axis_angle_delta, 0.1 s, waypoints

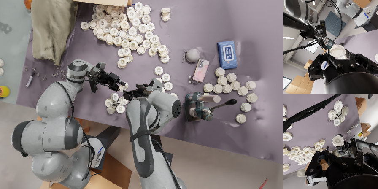R 486 21 262, 13 67 -73, -55 66 51, 85. L 486 69 210, -26 -97 3, -55 12 -83, 63. Camera 469 -99 1025, 0 6 -100, 19 -98 -6

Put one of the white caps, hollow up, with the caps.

right position: 0.0 0.1 0.0; rotation: 0.93 0.04 0.37 0.2; gripper: 8.5
left position: 1.2 -0.3 0.5; rotation: -0.51 0.86 -0.06 7.8; gripper: 2.3
